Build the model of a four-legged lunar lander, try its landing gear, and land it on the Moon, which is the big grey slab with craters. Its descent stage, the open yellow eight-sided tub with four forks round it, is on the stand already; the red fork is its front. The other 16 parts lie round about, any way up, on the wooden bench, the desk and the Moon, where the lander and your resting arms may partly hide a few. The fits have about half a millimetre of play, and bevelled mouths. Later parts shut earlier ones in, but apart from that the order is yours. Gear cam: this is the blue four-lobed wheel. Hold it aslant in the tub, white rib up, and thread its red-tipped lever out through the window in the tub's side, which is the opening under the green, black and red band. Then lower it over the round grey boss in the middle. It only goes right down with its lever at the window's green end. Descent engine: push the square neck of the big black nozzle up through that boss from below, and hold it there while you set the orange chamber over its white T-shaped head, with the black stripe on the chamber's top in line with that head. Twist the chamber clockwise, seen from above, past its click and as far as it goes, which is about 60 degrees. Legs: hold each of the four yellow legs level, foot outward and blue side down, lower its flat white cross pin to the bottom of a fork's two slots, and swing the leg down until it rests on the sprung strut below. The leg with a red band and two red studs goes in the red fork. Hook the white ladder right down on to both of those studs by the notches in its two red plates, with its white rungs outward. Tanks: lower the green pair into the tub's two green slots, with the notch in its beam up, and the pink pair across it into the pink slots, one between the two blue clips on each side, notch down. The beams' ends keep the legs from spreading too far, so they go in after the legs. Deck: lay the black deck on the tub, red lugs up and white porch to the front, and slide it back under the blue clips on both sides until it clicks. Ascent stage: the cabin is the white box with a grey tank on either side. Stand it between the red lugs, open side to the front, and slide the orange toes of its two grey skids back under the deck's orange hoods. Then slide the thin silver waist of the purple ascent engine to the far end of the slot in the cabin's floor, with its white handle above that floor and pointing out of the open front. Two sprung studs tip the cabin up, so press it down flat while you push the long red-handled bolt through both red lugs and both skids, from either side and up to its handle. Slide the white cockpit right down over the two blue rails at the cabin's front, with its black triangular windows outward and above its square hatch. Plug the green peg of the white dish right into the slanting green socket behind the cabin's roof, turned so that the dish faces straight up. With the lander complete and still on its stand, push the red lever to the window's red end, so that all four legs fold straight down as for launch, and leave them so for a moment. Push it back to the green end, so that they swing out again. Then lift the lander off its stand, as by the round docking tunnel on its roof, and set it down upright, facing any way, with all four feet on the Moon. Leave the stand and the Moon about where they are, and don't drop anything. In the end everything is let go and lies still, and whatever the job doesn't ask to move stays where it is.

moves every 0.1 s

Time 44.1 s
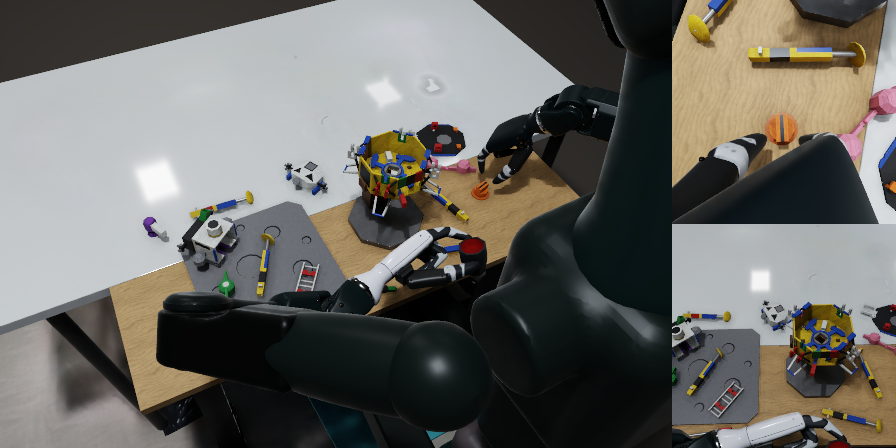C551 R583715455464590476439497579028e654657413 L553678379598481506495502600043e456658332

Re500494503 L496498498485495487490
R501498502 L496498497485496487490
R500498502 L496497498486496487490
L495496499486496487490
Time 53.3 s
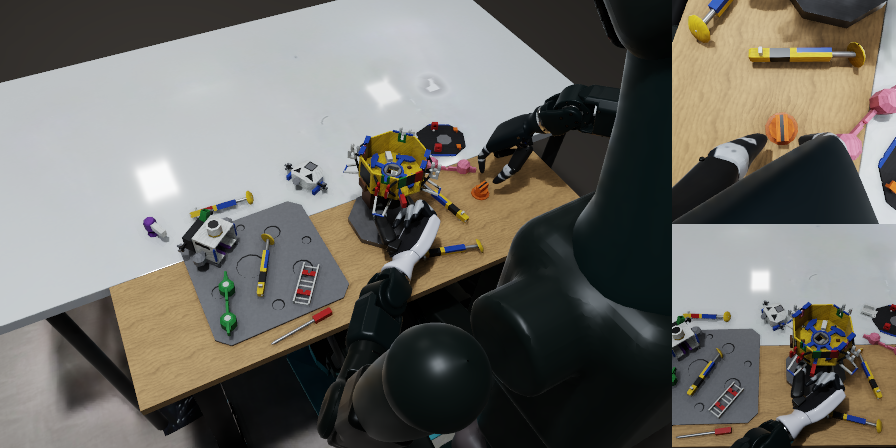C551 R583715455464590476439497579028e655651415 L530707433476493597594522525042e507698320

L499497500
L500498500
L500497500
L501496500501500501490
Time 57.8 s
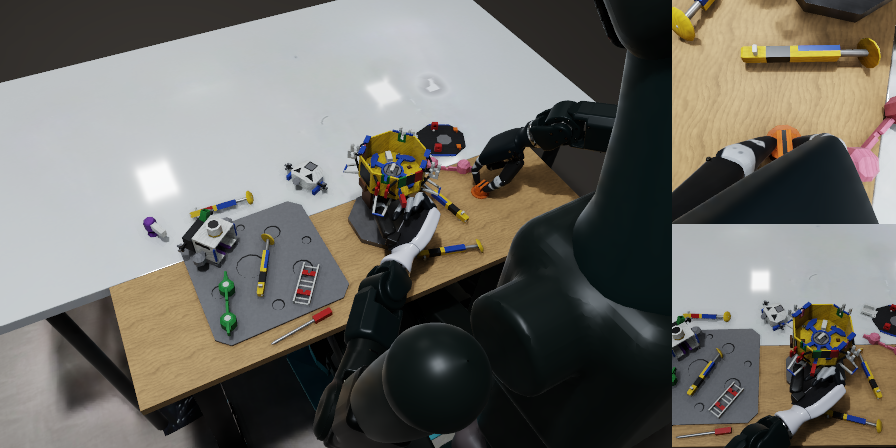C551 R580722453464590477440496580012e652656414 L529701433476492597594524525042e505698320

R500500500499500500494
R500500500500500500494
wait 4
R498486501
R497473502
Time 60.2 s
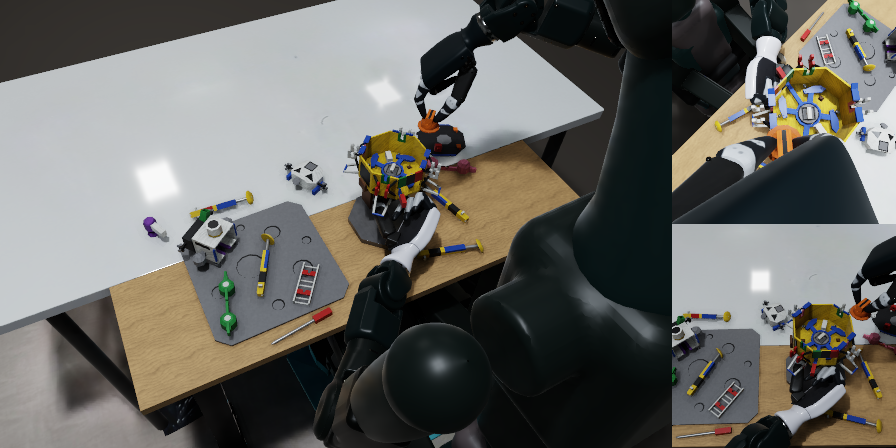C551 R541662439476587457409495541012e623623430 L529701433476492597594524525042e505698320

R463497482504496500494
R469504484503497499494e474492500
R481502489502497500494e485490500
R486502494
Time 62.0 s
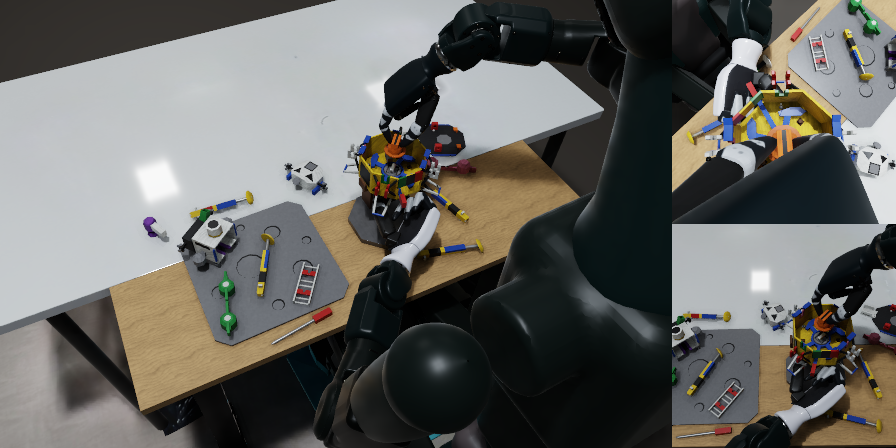C551 R528672433480590460407496538012e611622430 L529701433476492597594524525042e505698320

Re500470499
R501495503e498461498
R498489504e496457495
R498491503e492455493
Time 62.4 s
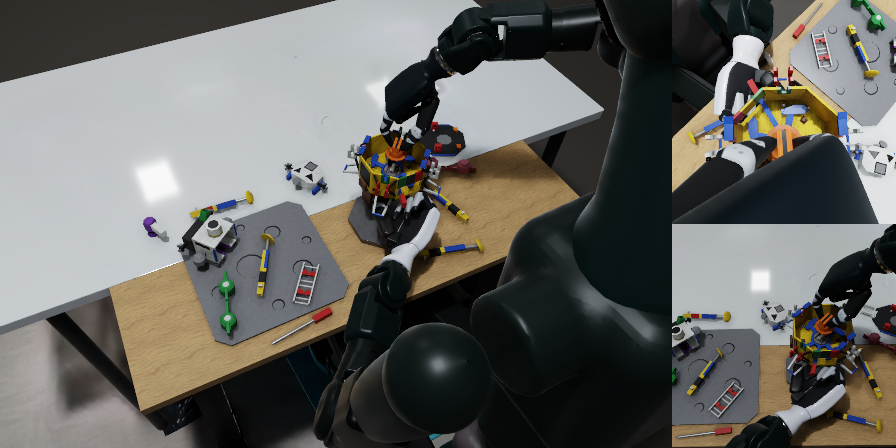C551 R529673433481590461408497538012e610612429 L529701433476492597594524525042e505698320

R497492501e489455491
R497492502e485454488
R498494503e482455486
R501499503
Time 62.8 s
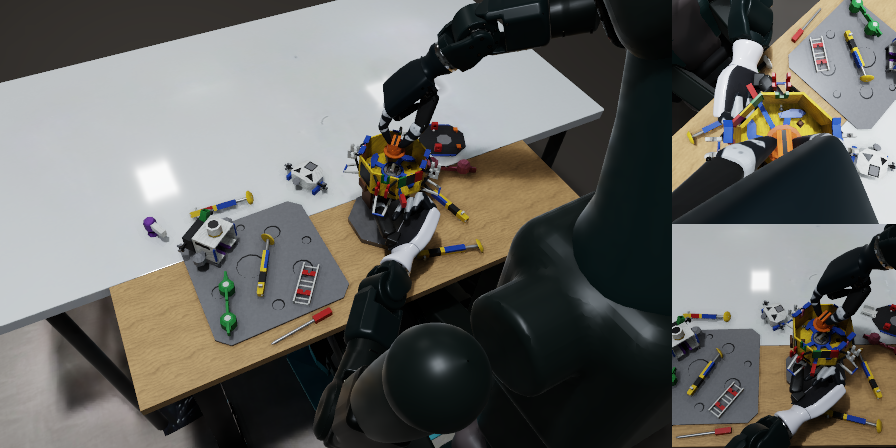C551 R528671432480590461407496537012e607601427 L529701433476492597594524525042e505698320

R502500504
R502501503e491480492
R503503502e491482493
hold
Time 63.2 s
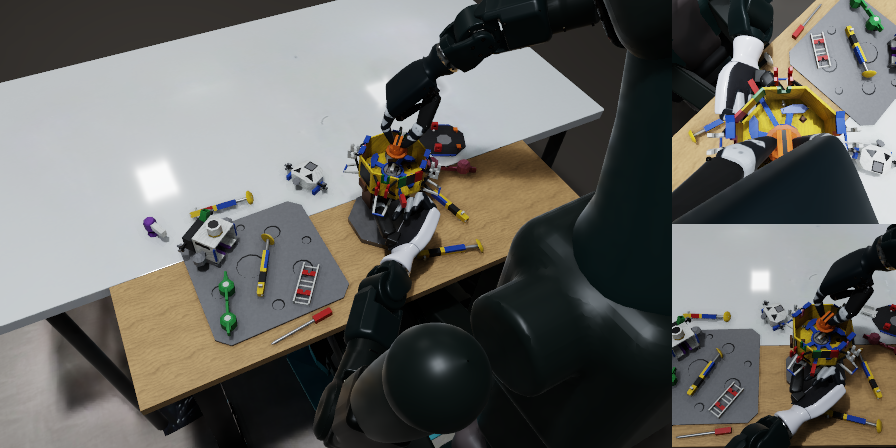C551 R529671433480590462408496538012e605597426 L529701433476492597594524525042e505698320

R498498500
R502503500
R503504501
R502502501
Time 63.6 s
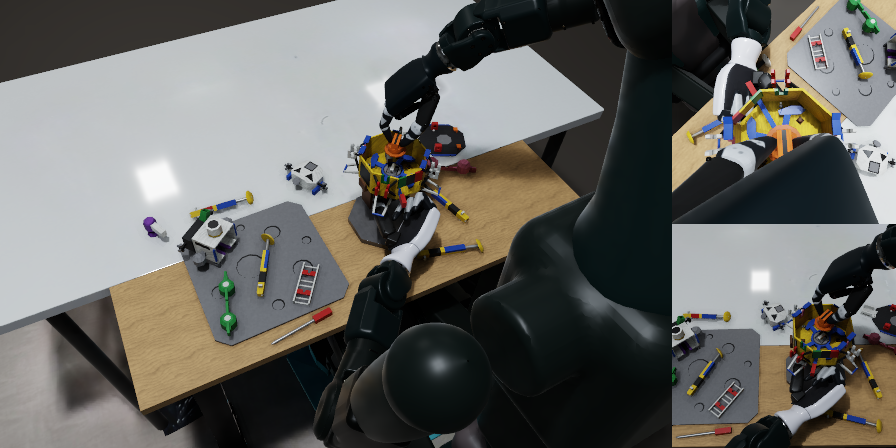C551 R528671433479590461408495538012e604596425 L529701433476492597594524525042e505698320

hold
hold
hold
R500508499
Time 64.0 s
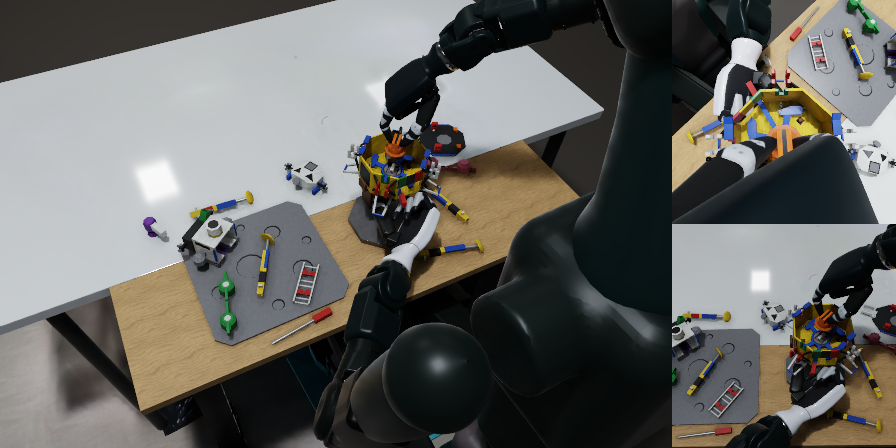C551 R528671433479590461408495538012e604596425 L529701433476492597594524525042e505698320

R500514498
R501514499
R503515499
R502513501
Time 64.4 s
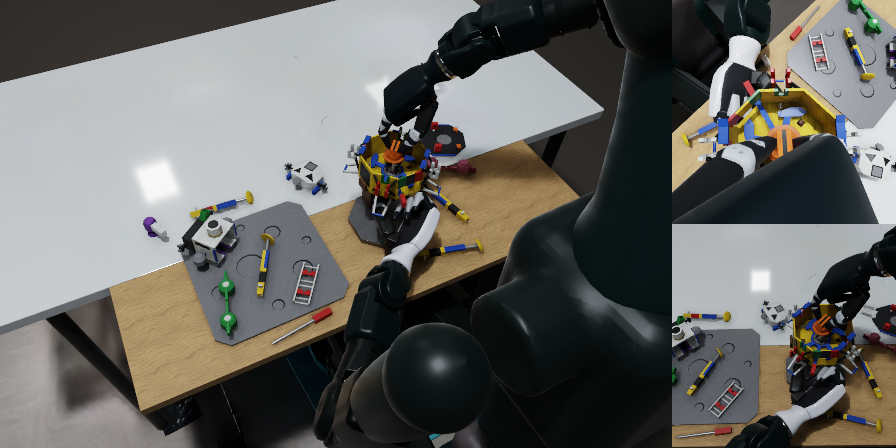C551 R528674432479589461408495538012e604598426 L529701433476492597594524525042e505698320

R501513501e502513504
R501512501e503514504
R502510500
R503510502500502499494
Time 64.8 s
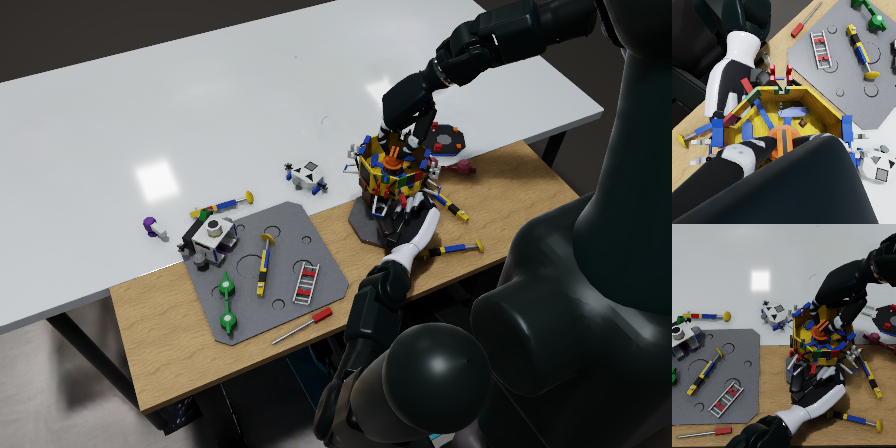C551 R528678432479590461408495538012e604601427 L529701433476492597594524525042e505698320

R502509503
R502509503
R501507502
R501504501
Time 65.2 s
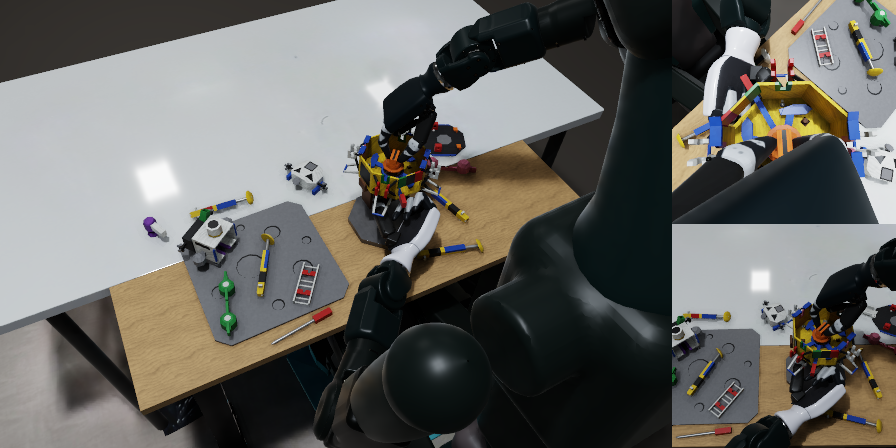C551 R528680432479589461408495539012e604602427 L529701433476492597594524525042e505698320

R501502502
R501502502
R501502502
R501502503
R501501502
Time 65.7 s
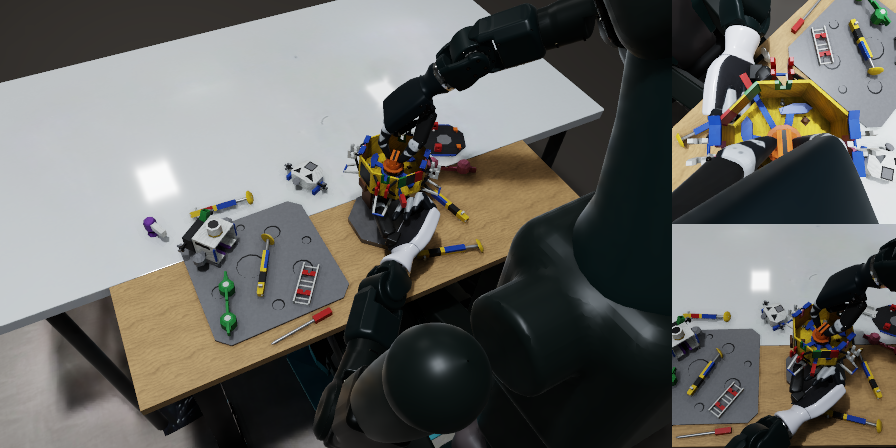C551 R528680432479590461408495539012e604603427 L529701433476492597594524525042e505698320

hold
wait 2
R500500500500502500494
R500500500500503500494
R500500498499503500494
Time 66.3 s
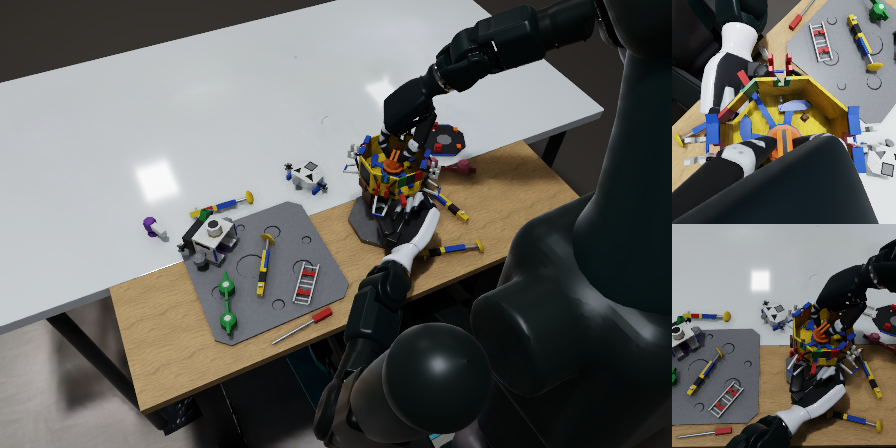C551 R528681433479590462409495541012e604603427 L529701433476492597594524525042e505698320

R500500499499504500494
R500499500499503500494
hold
hold
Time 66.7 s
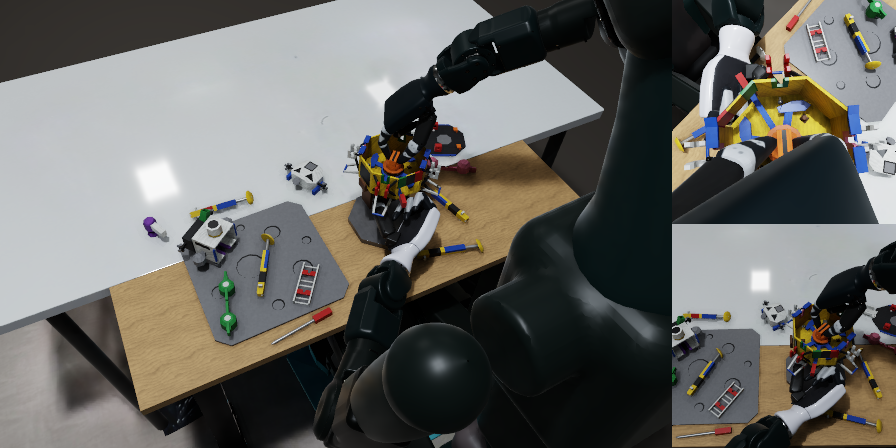C551 R528681433478590462410496543012e604603427 L529701433476492597594524525042e505698320

hold
R500502499
R500504499
R500504500501501500494
R499505501
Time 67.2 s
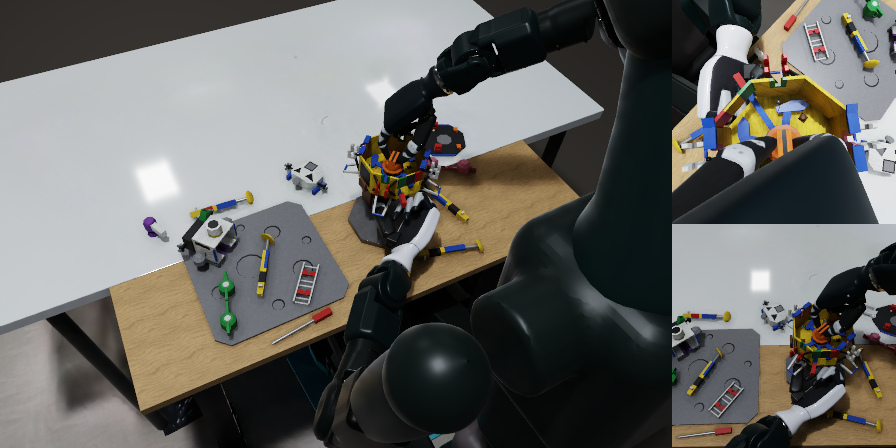C551 R528681433477590462411495544012e604603427 L529701433476492597594524525042e505698320

R500505500
R500505500
R500500500
hold
R501500500
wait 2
R502500501
R502501500
R502502500
R501502500
R500503500
R500503501
R500504501
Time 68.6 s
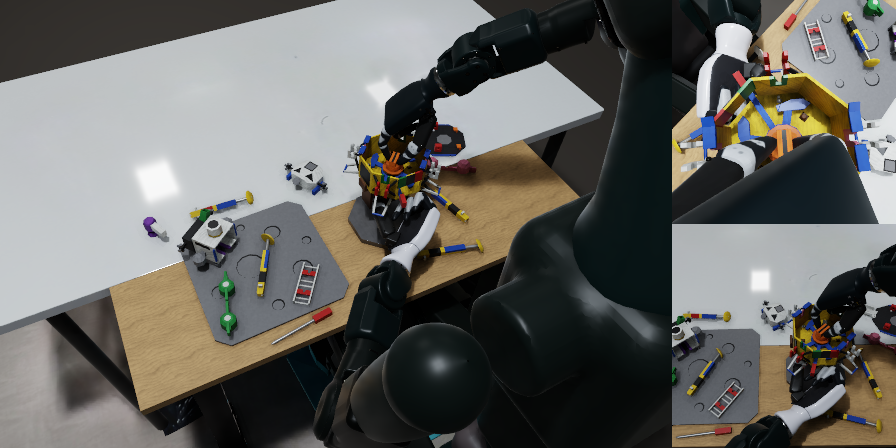C551 R528682433476590462411495545012e604603427 L529701433476492597594524525042e505698320

R500504500
R501504501
R501503500
R501503500
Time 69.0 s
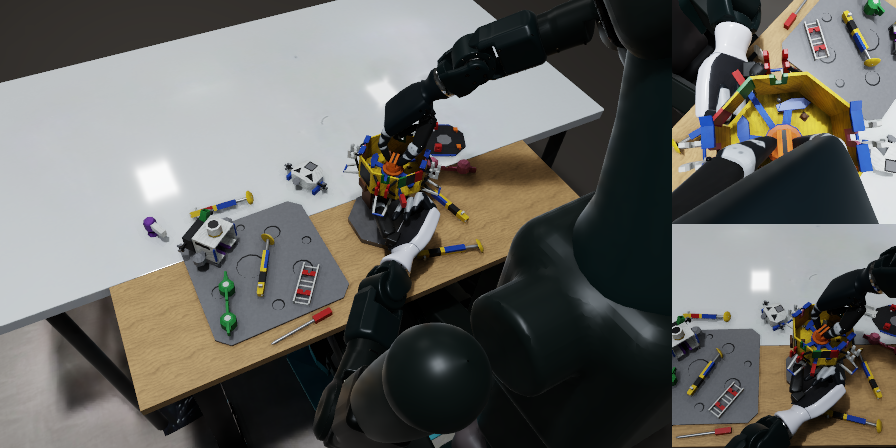C551 R528683433476590462411495545012e604604427 L529701433476492597594524525042e505698320

R501502500
R501502501
R500502501
R501502500
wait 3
R501502500
R501503499500499499494
R502503499 L501500500501500500490
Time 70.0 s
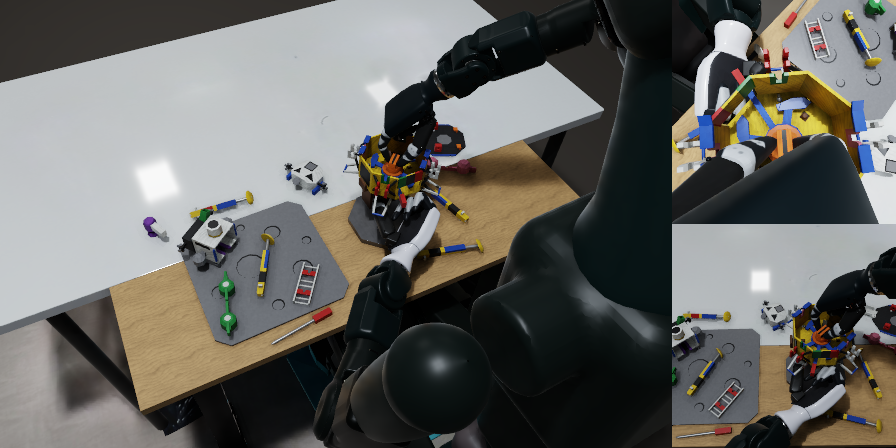C551 R528683433477590463410495544012e604604427 L529701433476492597594524525042e505698320

R502503499 L502499500502501500490
R502503500 L501498501
R502503499 L500498501
R502503499 L500498501
